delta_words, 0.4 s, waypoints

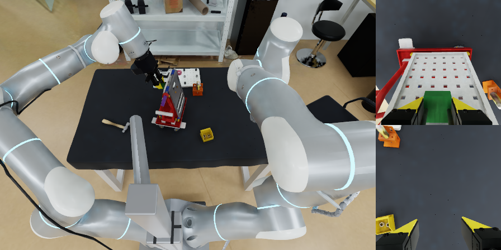R 292 715 632, -3 99 17, 98 0 18, 48. L -118 727 707, 39 91 -10, 21 1 98, 30. Camera 965, 1 84 55, 100 -2 0

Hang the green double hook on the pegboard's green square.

R right 0 tipaway 0 open 1 L right 3 down 1 near 1 tipaway 0 close 30
